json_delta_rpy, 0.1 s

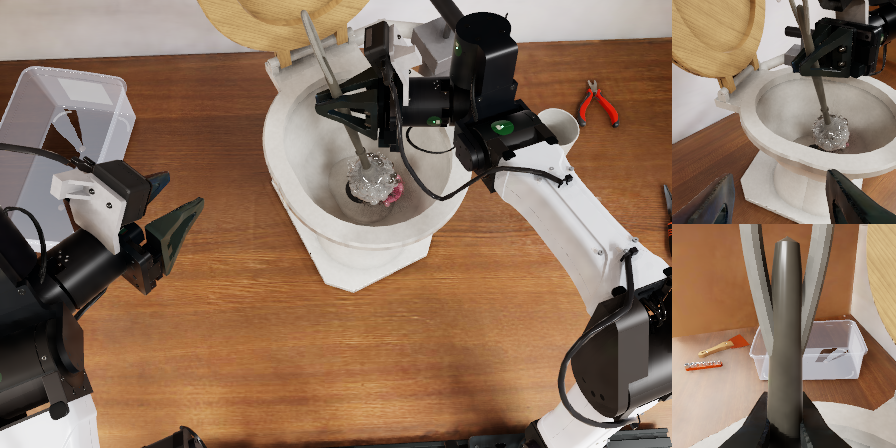R 406 40 340, 10 99 -10, 99 -11 -10, 12. L 274 198 382, 72 -64 -27, -66 -75 1, 46. Camera 21 54 901, 38 -3 -92, -5 -100 1

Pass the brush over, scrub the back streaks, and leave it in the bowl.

{"right": {"position": {"x": -6.6, "y": 20.5, "z": -16.1}, "rotation": {"roll": -5.9, "pitch": -1.4, "yaw": -0.9}, "grip": 0.00}, "left": {"grip": 0.50}}
